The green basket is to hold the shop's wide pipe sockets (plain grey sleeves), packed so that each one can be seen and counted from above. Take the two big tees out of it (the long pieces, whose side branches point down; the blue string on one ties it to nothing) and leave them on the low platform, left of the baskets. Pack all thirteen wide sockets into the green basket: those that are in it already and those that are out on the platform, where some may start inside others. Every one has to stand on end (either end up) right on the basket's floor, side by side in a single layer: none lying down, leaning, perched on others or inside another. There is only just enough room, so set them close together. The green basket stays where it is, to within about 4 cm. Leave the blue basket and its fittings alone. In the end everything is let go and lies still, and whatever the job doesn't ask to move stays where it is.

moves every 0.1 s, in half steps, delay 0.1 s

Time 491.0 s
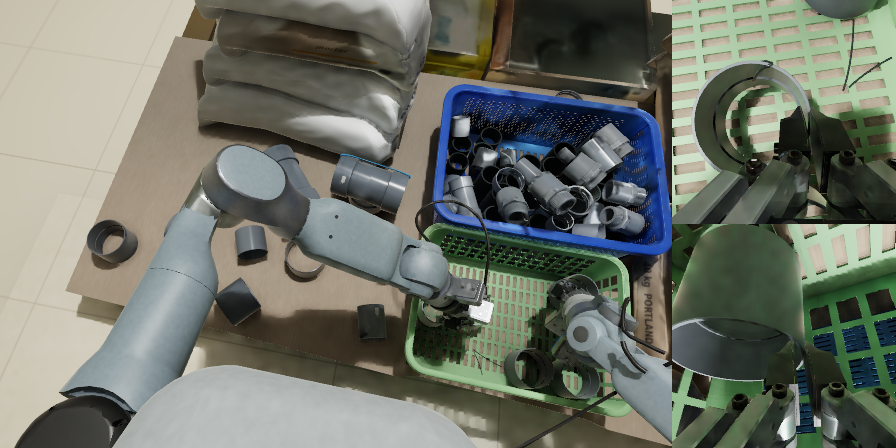C568 R636739309532579553414501551007e633620206 L580743285551583480463501407005e463635318

hold
hold
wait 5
R498500501498500501514 L501500502502500499514
R500498500498500501507 L500500500502500499507
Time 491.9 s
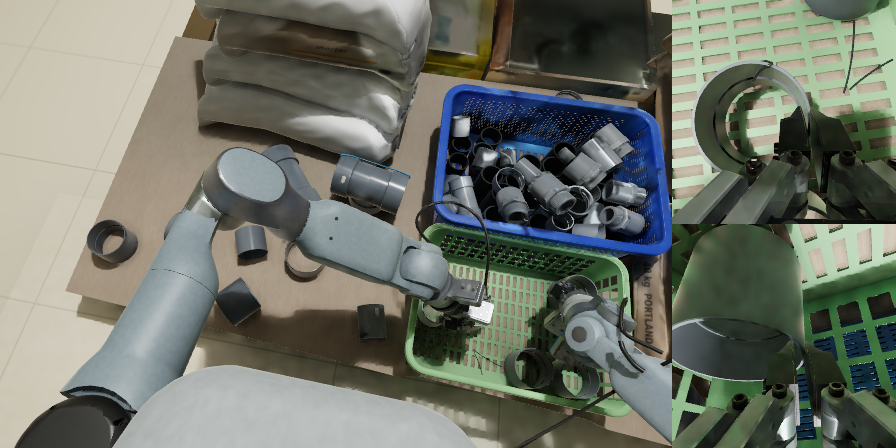C568 R636740309532579552414501551007e633620206 L581743285552583480463501407005e463636317

R501484502501500502505 L499486498500500500505
R502470504 L499472498
R499440503 L494438502501506497500e495440515
R493416505 L487412501503510497500e489416520
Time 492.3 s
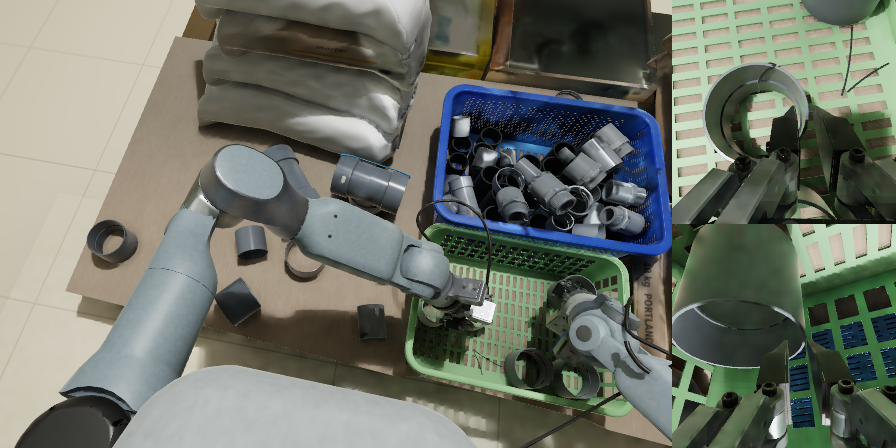C568 R636736308531580552414500551014e633619205 L581739284552583480462501407012e461633318

R459400517 L445408503509524490500
R424400525 L409414499508536484500
R385418535497502503500 L374440500507544480500
R375436537493508505500 L365456498508550477500e372450503
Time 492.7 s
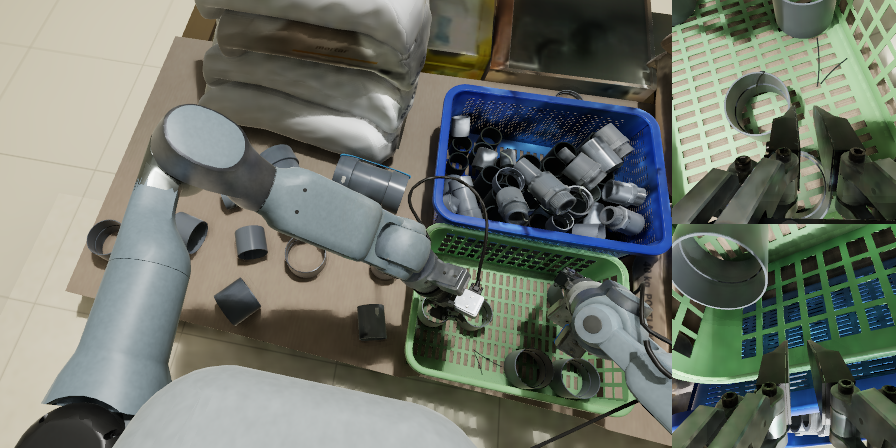C568 R625717311533581549416502554014e633618206 L566719285556577471442512420012e446616322

R355456543484520518505 L352478498509556481506e380464493
R359466541473534524505 L354482498511560480506
R373470548473538529505 L357490501517558484507
R389478546474540530500 L359496504522556486500
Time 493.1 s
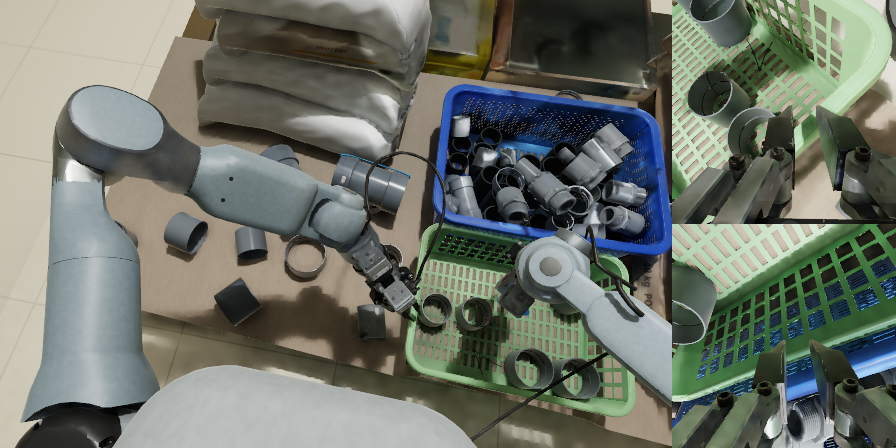C568 R599712315529591530427501568017e632626224 L540716284552573456419527448017e427608321

R428486534478536526510 L368496501527554487505
R449490528486530523509 L375498502531548487500
R441496525483536527506 L384494498536542483500e393484456
R412500528480542534500e472484574 L391492493538536482500e375494439
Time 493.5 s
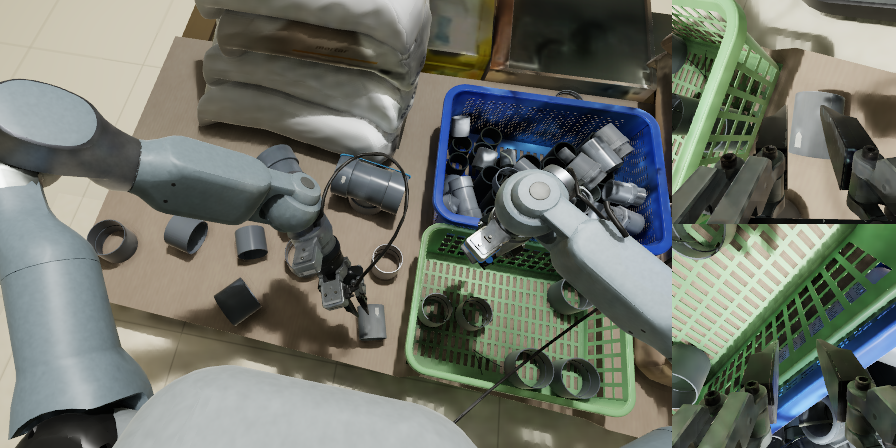C568 R581710321514599509447500584026e627630245 L513716286542579456410542490022e410602315

R392504536483544537500 L400490488537528478505
R387510540486546540500 L406488487535524475500
R375524539490536534500 L408492486534516473505
R378536535493528525500e463510557 L414492486533512471500
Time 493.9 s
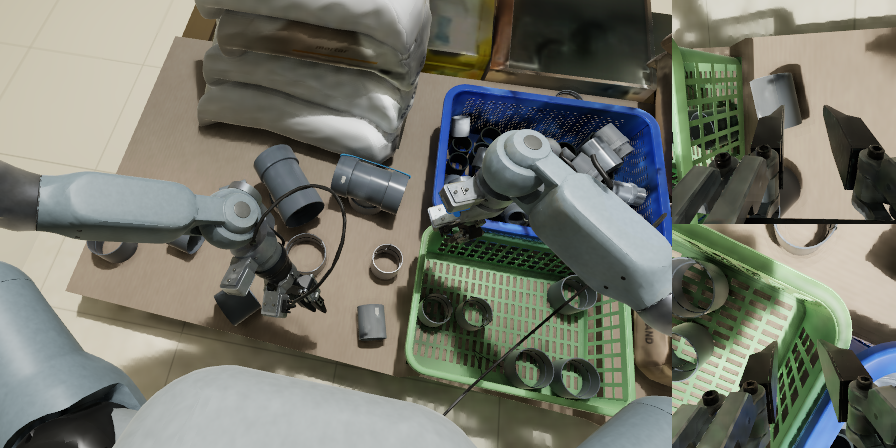C568 R555712328484599497478499598027e619632259 L489715288549583474421555526027e380604292

R388556527495512515500e457502563 L419492482529508471500
R417572526 L423492486526504470500
R445576514 L427496491525500470500
R465576504 L428500493522498469500
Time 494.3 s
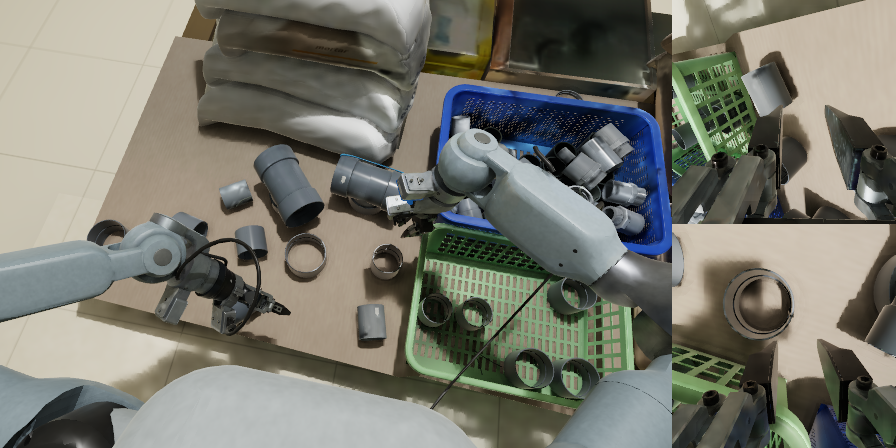C568 R537722333478597497483499599027e612635269 L474715287563577487433562542028e360612260

R492558501e485508515 L420504496521494467500
R495538498e492496512 L409512501519490466500
R505514502 L393524503518488464500
R502504504 L378536503517488463500e503490466
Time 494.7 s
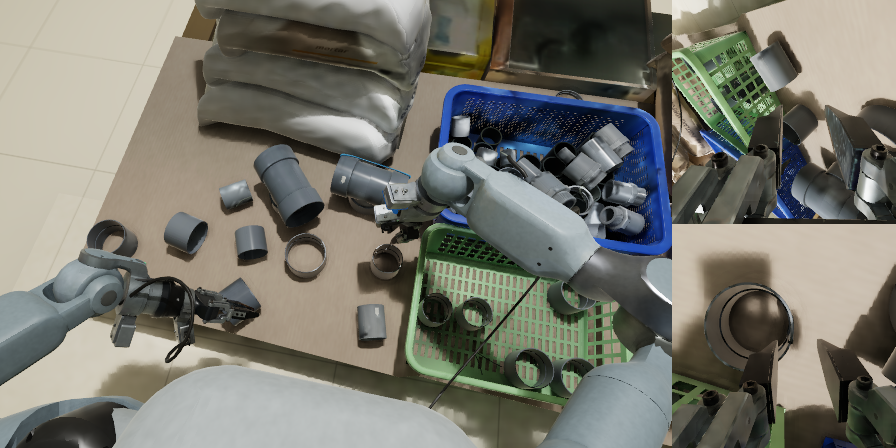C568 R534733333478597496484500599027e609638272 L456715287583556503452569553028e356618229

L376566499509492475500e495490535
L381590495501496487500
L424582499
L453576496
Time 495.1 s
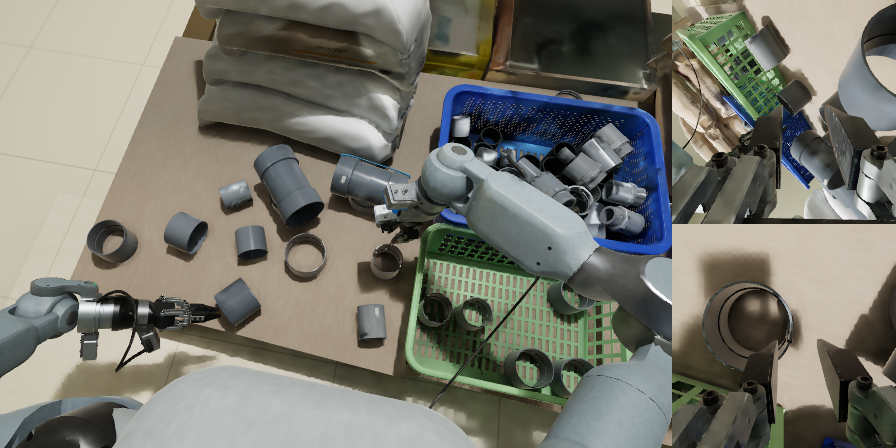C568 R534733333478597496483500599027e608638272 L438725288590542509460573555028e356618234

Re500484506 L482548492
Re500484506 L487532490e501520502
L498512496
hold
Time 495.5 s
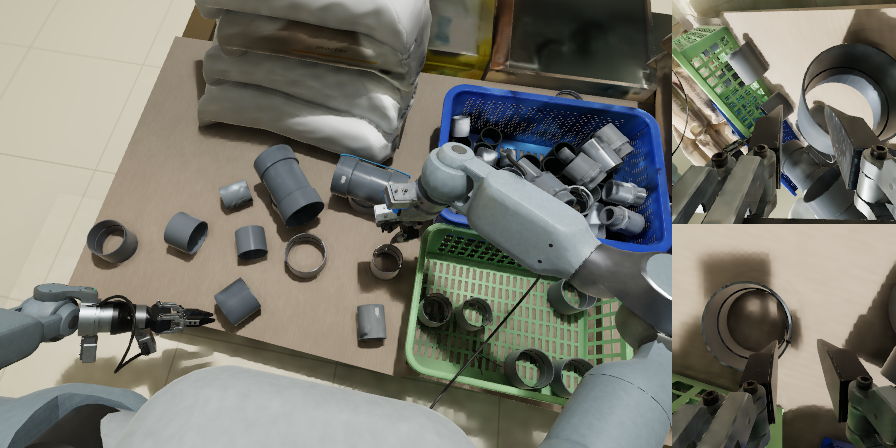C568 R534732334478597496483500599027e608637273 L434734287590543509459573555028e356619245

hold
hold
hold
hold
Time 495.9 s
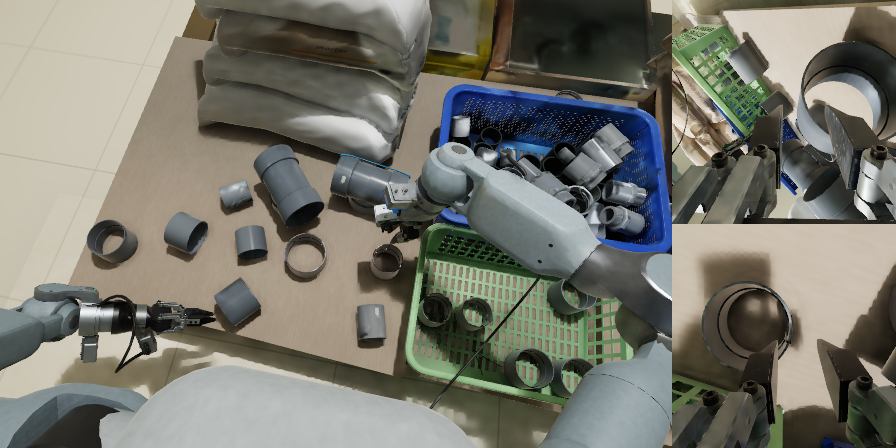C568 R534733333478597496483500599027e608637273 L434734287590543509459573555028e356620244

hold
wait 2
R498508494 L504504500
R496518491501500497500 L510506502501502502500
R491540489 L526514505
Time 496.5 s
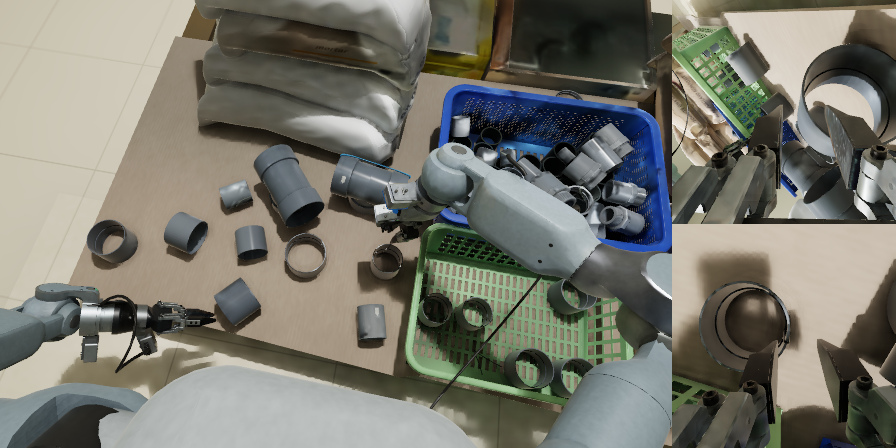C568 R534733334478598497484499599027e608637273 L434735287590544508459573555028e356621243

R486554486 L541518505
R489554489 L545514505
R495546493 L540510507
R497530497500500500493 L528506504499500498492
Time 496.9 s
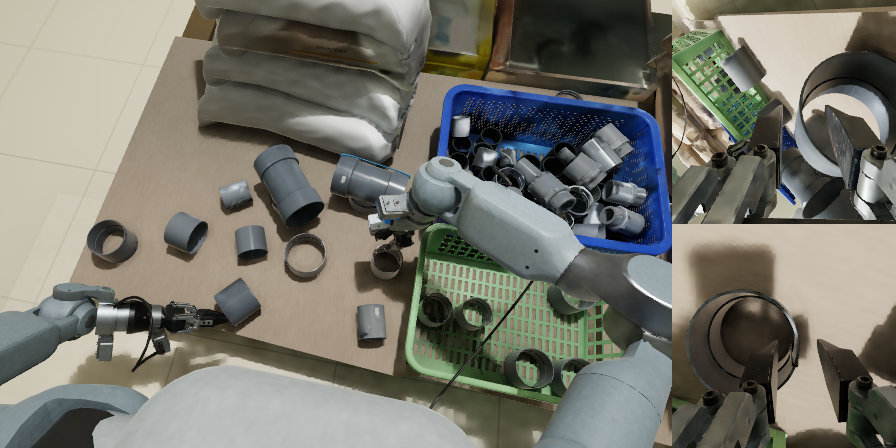C568 R531742332479598497483499599027e606641273 L440739288589544508459573555028e357628238

R498520496500500500493 L520504500499500498493
R498510496500500500475 L510502502500502500474
R499506498499500498478 L506500500500500500478
R499504498499500498488e498492505 L504498500502500499488
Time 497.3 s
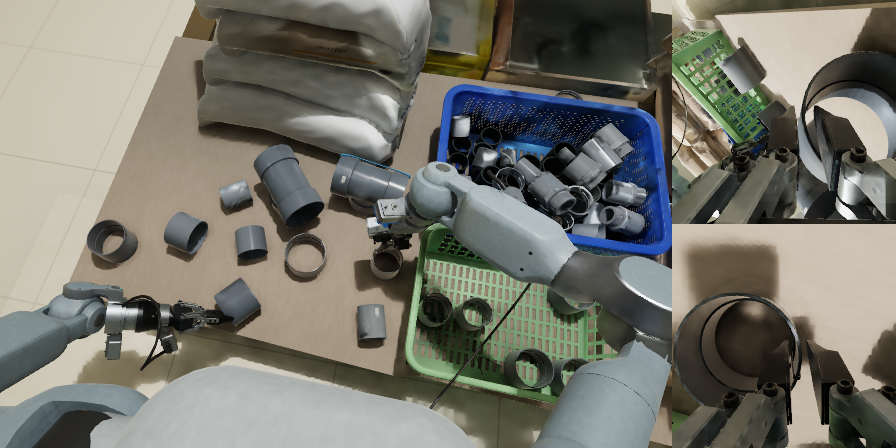C568 R531745332479598497483499599008e605642273 L443740288589544507459573555009e357631237

L504498500502500499495
R501502497 L503498501502500499495
R501502497 L503498501502500499495
R501502497
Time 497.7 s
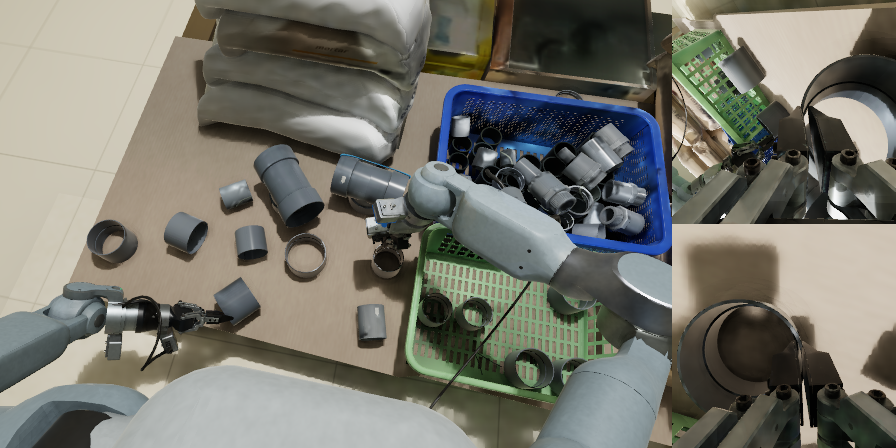C568 R531745332479598497483499599004e605641274 L443740288589544507459573555006e357631237

hold
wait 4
R501492497 L502488499
R502480499 L504474500
R502448499499504509497 L536466498495504513495
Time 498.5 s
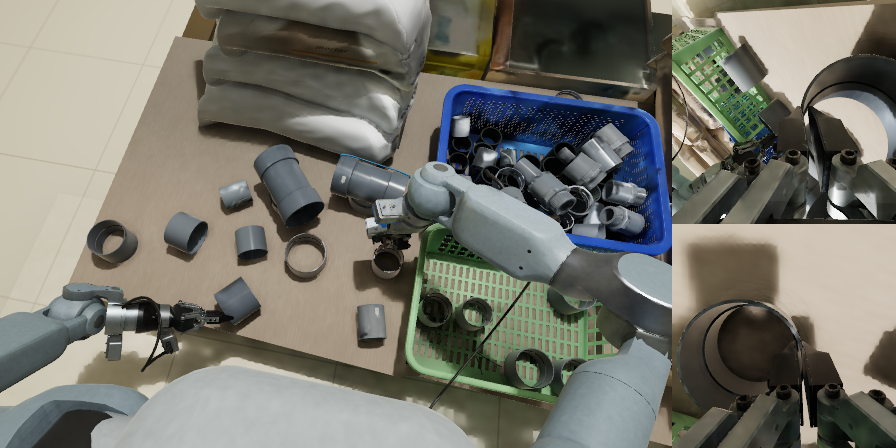C568 R531745331480598497483500599004e606641273 L444738288589544508459573555006e357628239

R500420504500506515497 L569466493490508524495
R507384506499512533497 L596456482484514530495
R505360502497516551497 L600458474479516537495
R534356499500524556497 L597458468473516539495
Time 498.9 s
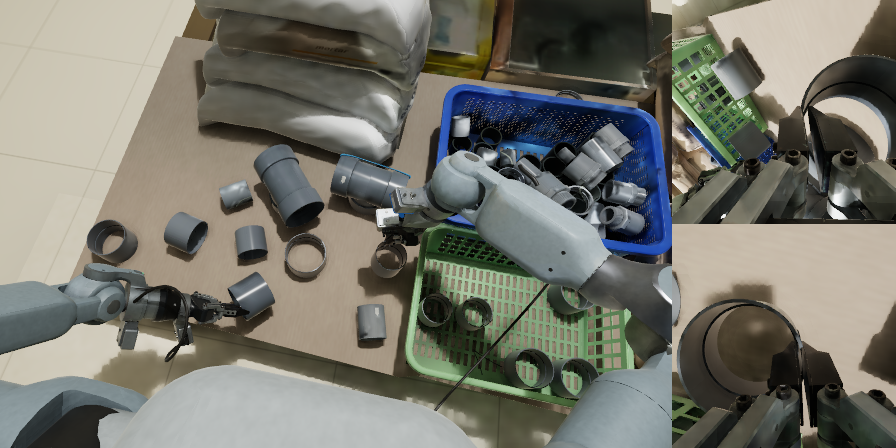C568 R531728329463593495489501599004e613637266 L455733289579562501446567551006e360610259

R543362484502526558497 L595456474470512538495
R571388466503528549497 L591458484470510536495
R588408457505530539497 L586462484469508535495
R603446445505530522497 L580466484466502533495
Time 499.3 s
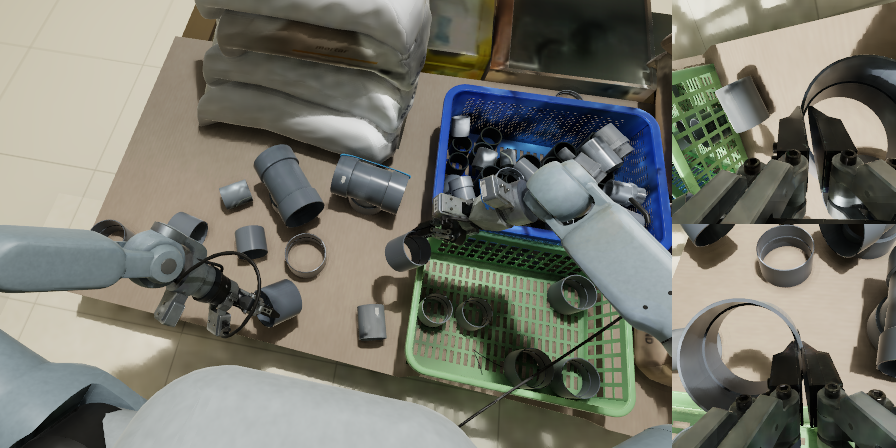C568 R545702323429570508511500599004e629631237 L475724286555581479428559537006e377596288

R608474438503528507497 L577466488466498533495
R609494433497528488497 L578468496464492532495
R614504435493530473497 L581468501463488531495
R608506436488526460497 L586468503462480529495
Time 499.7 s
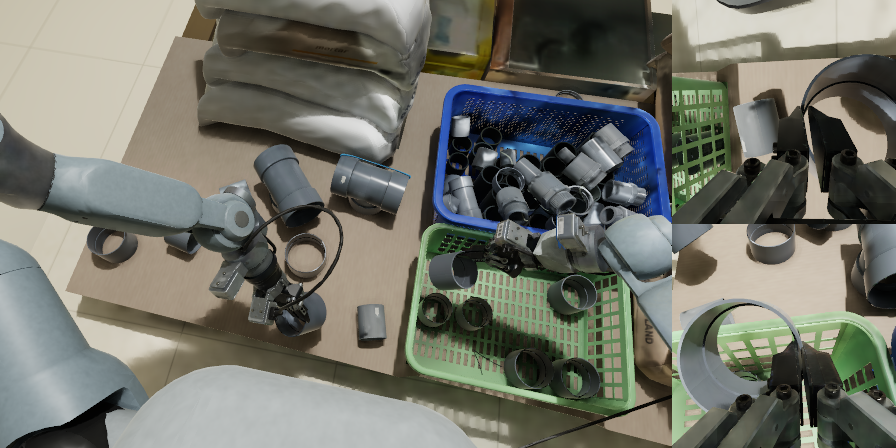C568 R566701312435573520530501595004e633622214 L489717282540583460415550518006e401587307

R608506436483522453497 L590468504463474526495
R602514438480518452497 L597464505464466523495
R605526441479518450497 L604462505466460523495e571508520
R588548451484512466497 L612456503471452523495e540514514
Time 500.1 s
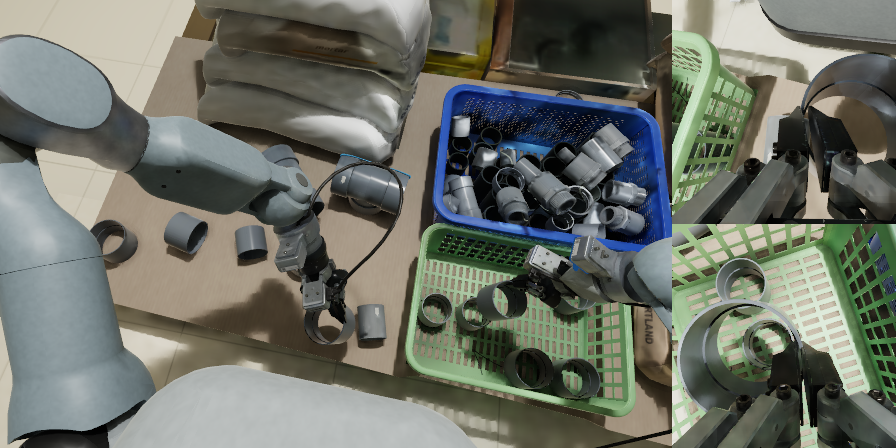C568 R593707296473595515548500588004e633615201 L511708281536575445407530480006e427582316

R570568456490508480497 L627452499474444520495
R550578469494506492497 L631448493482446520495
R529574481 L627450493488450522495
R510552494 L634454488492456518495e546510507
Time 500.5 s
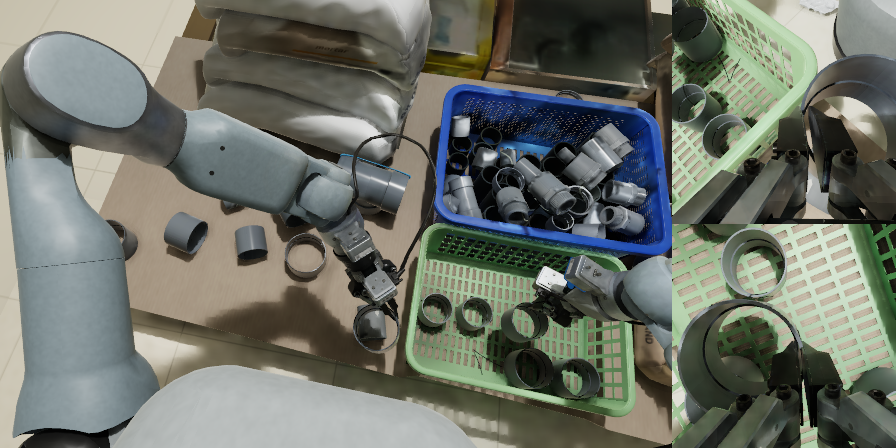C568 R603719290482598511551500586004e633614200 L534700281545573449418512444006e436583317

R503534497 L638466488494462516495e549534514
R500512504 L638496484492476508495
R500502504 L634526488496490502495
R498496505 L599574498e569612519
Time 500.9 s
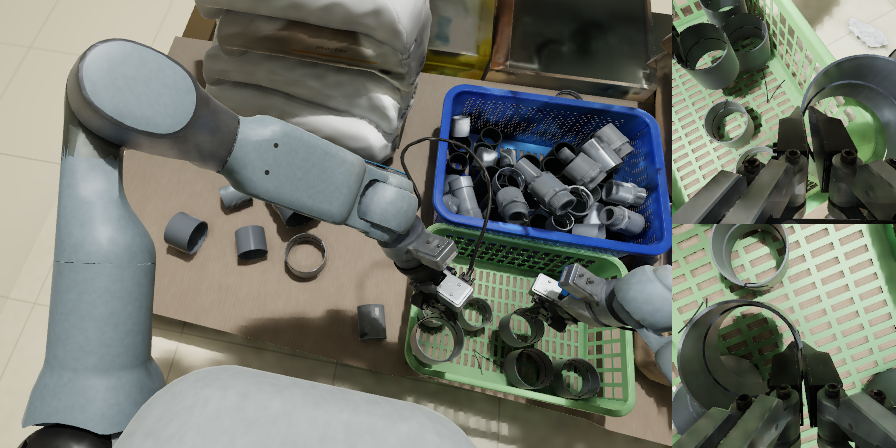C568 R604726289482598510551500586004e633615201 L561697278548576456432501427006e448589319

R498496505 L572600502e544636518
R498496505 L540600498
R498496505 L524582496
R500498504 L510558504e500570500
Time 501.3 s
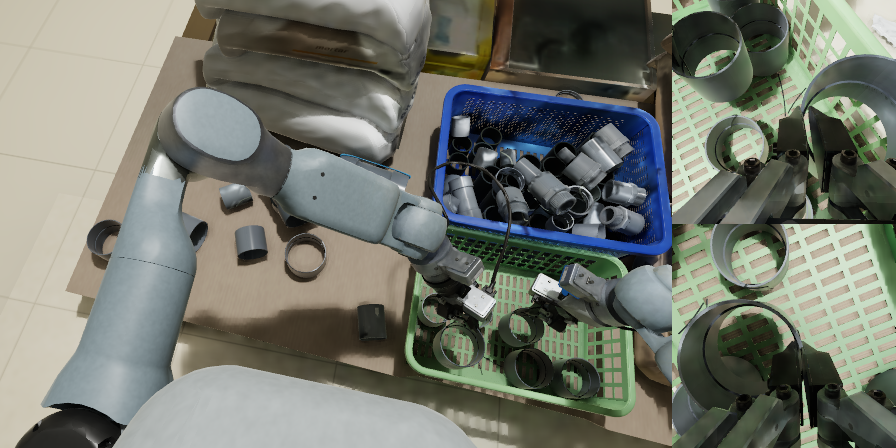C568 R604726289481598510551501586004e633615201 L573715278549576457433501426006e459609321

R500498504 L504542505e490562502
L507516501
L505504502
L504498505
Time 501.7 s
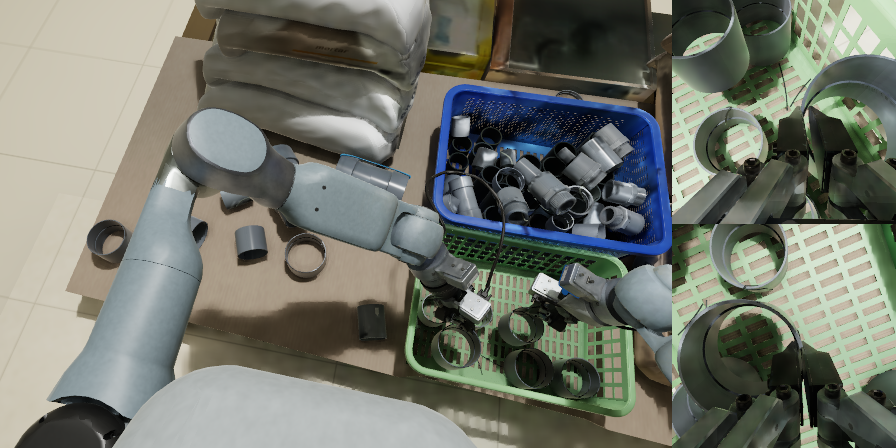C568 R604726289481598511551500586004e633615201 L573722278549576457433501426006e459618321

L502498504
L502500504
L502500504
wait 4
R498514501 L502514499
R498530501 L501528497
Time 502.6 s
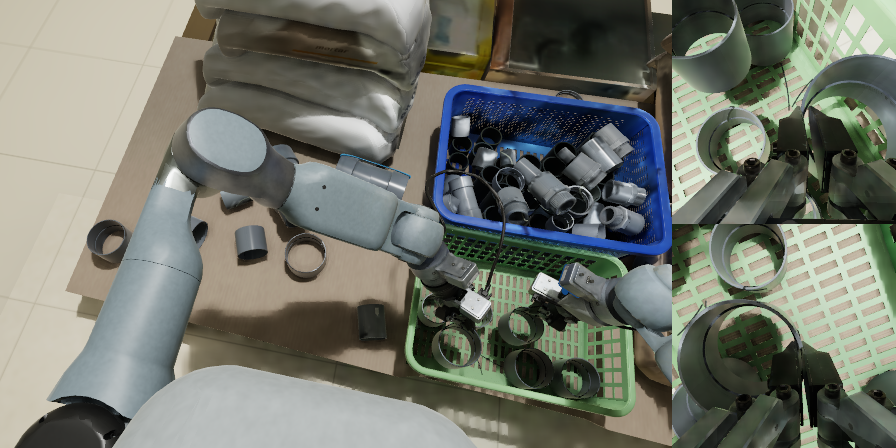C568 R604726290481598511551500586004e633616202 L574722278549576457433501425006e459619321

R495558493499498498497 L500554494
R498576490 L498570494e505558491
R497572488 L498566496e503556492
R502560488 L500552496
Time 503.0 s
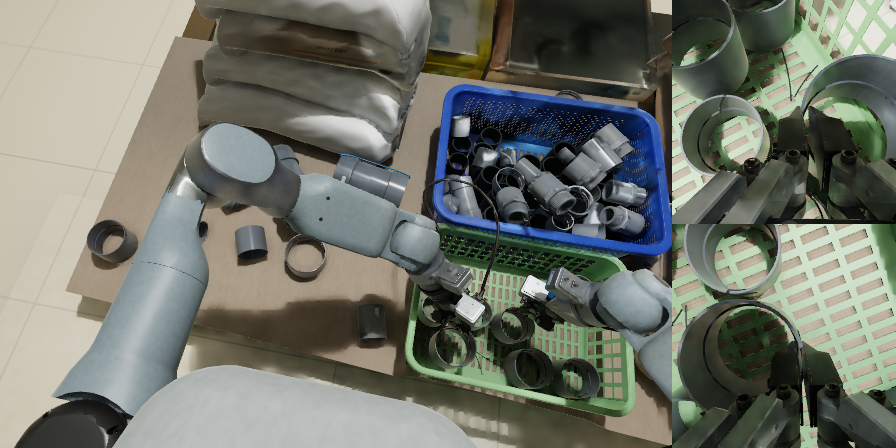C568 R603738291482598512550498586004e633619206 L574734278549576457433501426006e461626320

R501542491 L501534497
R500528489 L498526496
R499514492 L501512497
R500508494 L501504497
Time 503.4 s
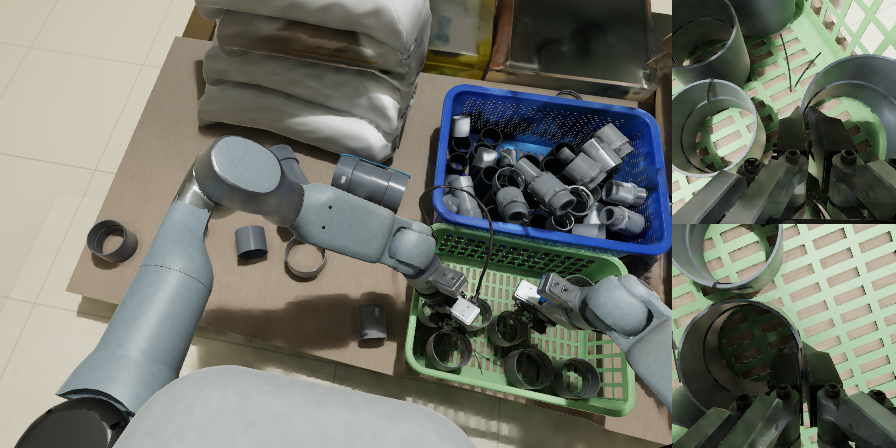C568 R603743290482598512550498586004e633621208 L574738278549576457433501425006e461630319

R500504494
R500504494
R500504494
R500504494
R500502496
hold
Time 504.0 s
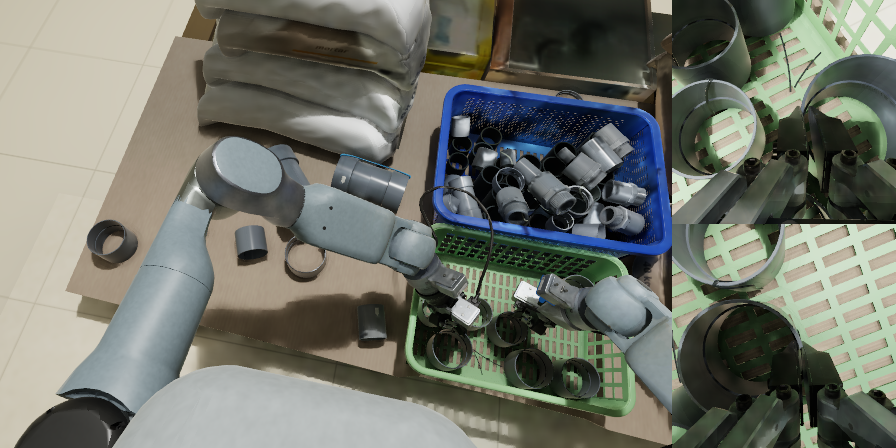C568 R603743290482598512550499586004e633621208 L574738278549576457433501425006e462631319

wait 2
L500500500502500499514
L500500500502500499507
R499500498500500500514 L497484497500500500505
R499500498500500500508 L497470499
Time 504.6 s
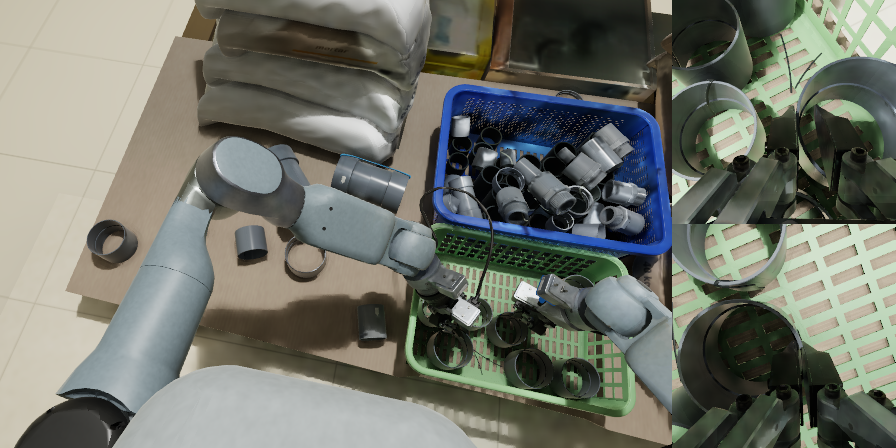C568 R603744290482598511550499586004e633621208 L574738278549576457433501426013e461630319

R500486500500500500506 L495438504503502501500
R500474500 L492412506506504504500
R498438505 L462398518514508507500
R493412509 L431400526518512512500e443410513
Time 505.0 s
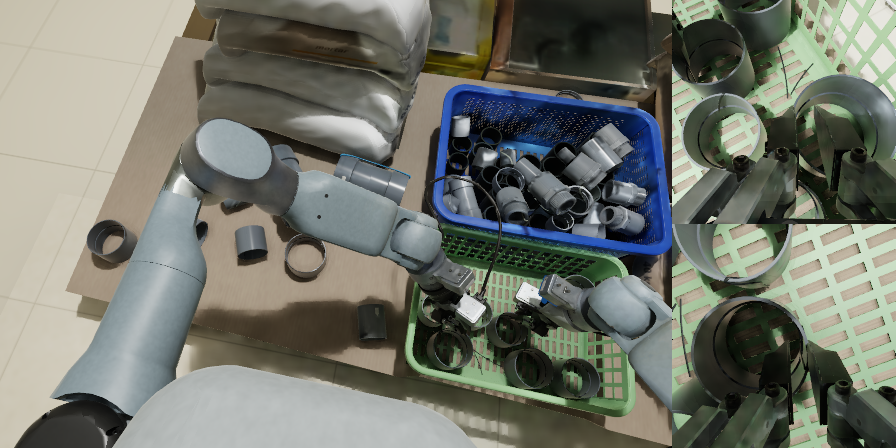C568 R603740288482598510551500586011e633620207 L572726279546579459432502427013e458621321

R461398525 L395432539524514516521e426418509
R429398532503496501500 L379456543528516516521
R397412538502480499500 L365484545532520519530
R386430543503468497500 L360500549536520520519e442432491
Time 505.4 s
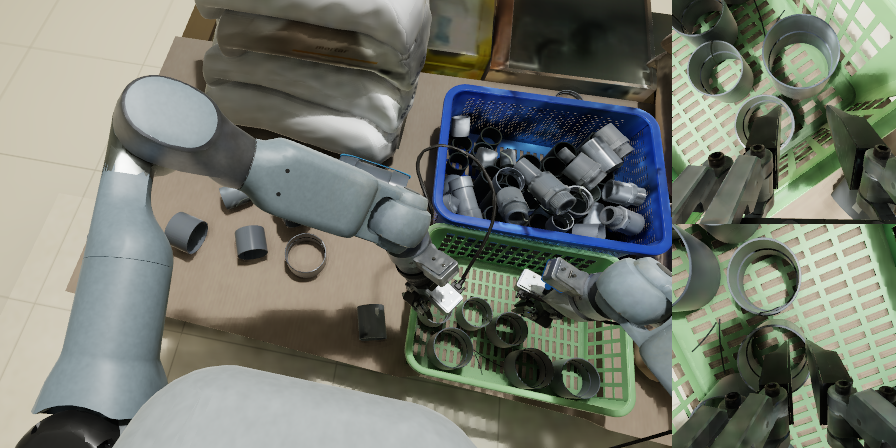C568 R595722291482598509549501587011e633618206 L551715287533590470424506436033e446603322

R375448543502458499505 L360514549539520521525e443446489
R382458540501454497505 L364520543538520519517
R381468541503448497506 L366522543539520516527
R378472540502444495500 L361524545541518515519
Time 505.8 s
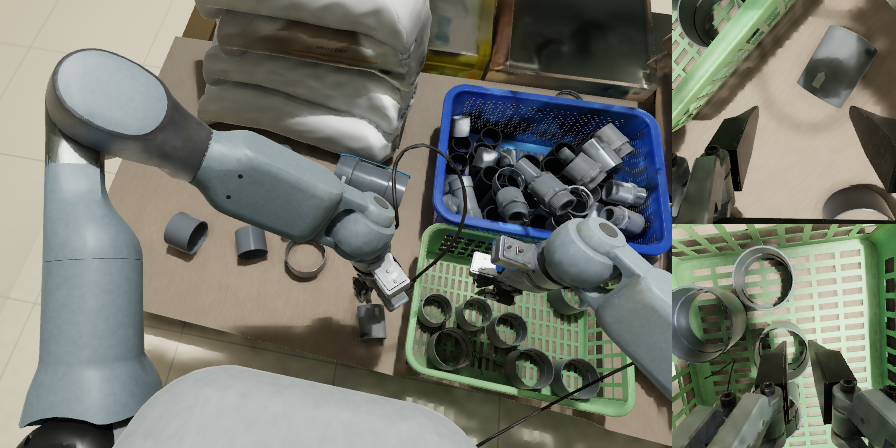C568 R571713299482598504521500598016e633623222 L523718298517598493414512450062e437591320

R393478534501450497500 L358524544541518515528
R413484530502458499500 L359524541540516514519
R436490524500464500509e475478582 L359524541537514511517
R443492519500464500509e475470575 L360526539534514510508
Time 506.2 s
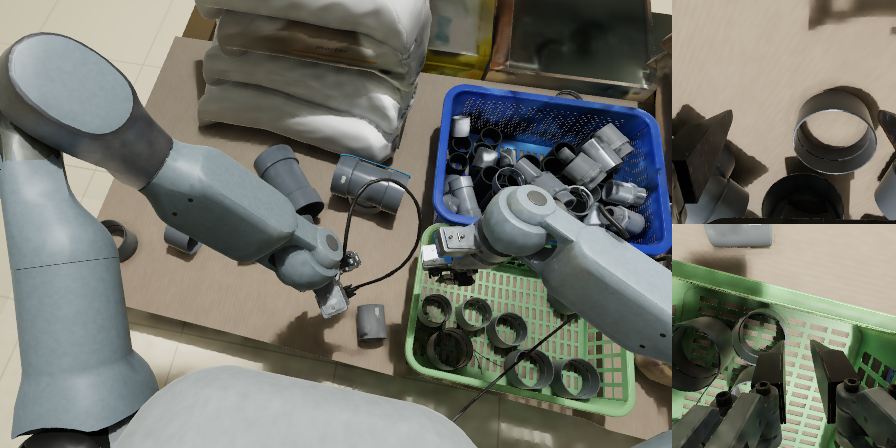C568 R549709304483598497484500599020e627625246 L493724311510596526407518468094e430583316

R449492523502466499508 L358528539531510507505
R438492523500466500500 L357528537528508506500
R411494530501456502500 L359528537521506504500
R386494539500446504500e420468620 L366524543519506505500
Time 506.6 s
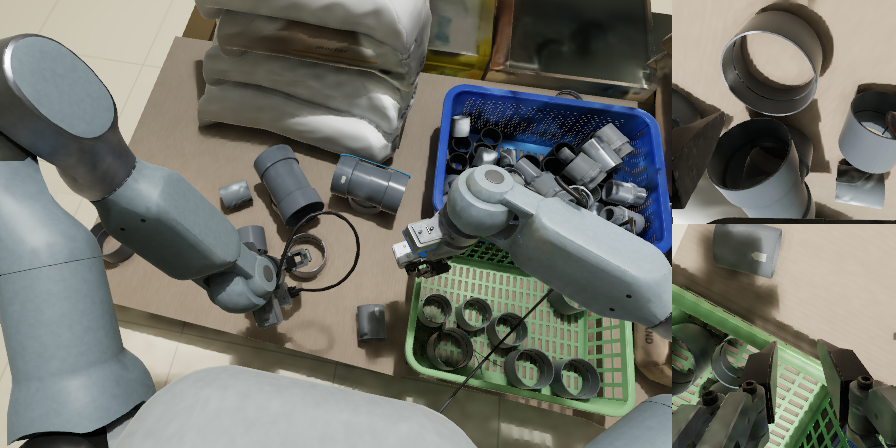C568 R536708309484598493457500590028e618622263 L468729320511589543405522479099e427580315

R372504542497446503500e399464628 L385522537511500506500
R380514550500452500500 L402520534505500507500e521502504
R381538543499462503500 L442516522e506506504
R386556539497472503500e382508581 L459512517
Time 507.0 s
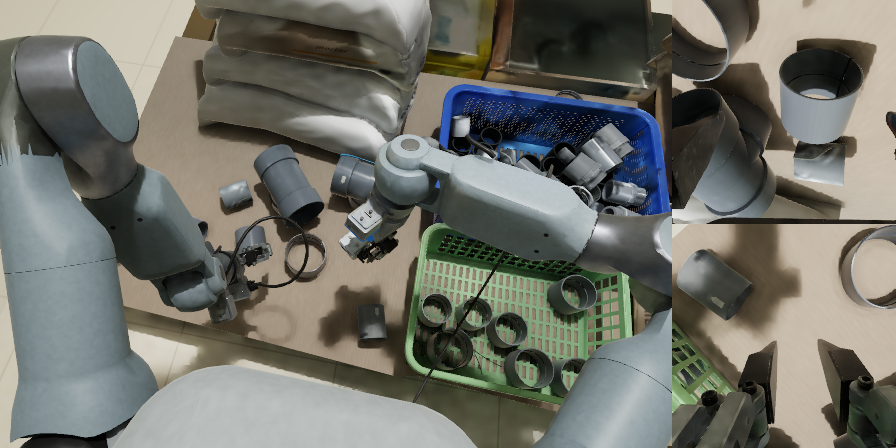C568 R510711317485598485428499569028e599620285 L449733326509588547404520481099e433579315

R410582529498488501500e397516560 L485506506
R436594529 L494502502
R465590515
R478580505
